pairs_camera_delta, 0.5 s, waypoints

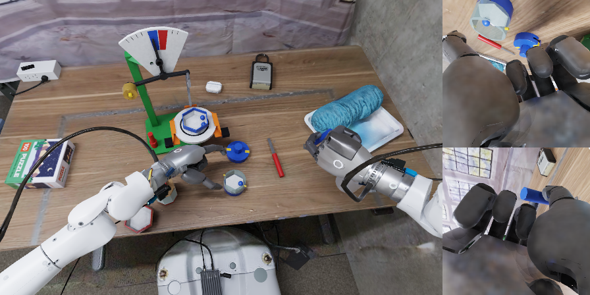R 262 -26 668, 12 -59 80, 92 37 13, 12, tips -40 -154 232, -40 -175 234, -14 -136 142, 7 -136 145, 23 -142 130. L -9 69 752, 66 43 61, 11 -86 50, 92, tips -48 114 231, -50 222 232, -12 139 144, 10 141 147, 28 145 133. Camera 788, 0 -50 -86

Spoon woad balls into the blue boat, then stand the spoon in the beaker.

R: position x=+73 y=+20 z=-4 rotation rx=-4.4 ry=+6.5 rz=-0.6 grip=-12 thumb thumb_x=+0 thumb_y=+1 thumb_z=+0 index index_x=+0 index_y=+0 index_z=+0 middle middle_x=+0 middle_y=+0 middle_z=+0 little little_x=+0 little_y=+0 little_z=+0 | L: position x=+0 y=+0 z=+0 grip=+2 thumb thumb_x=+0 thumb_y=+0 thumb_z=+0 index index_x=+0 index_y=-1 index_z=+0 ring ring_x=+0 ring_y=+0 ring_z=+0
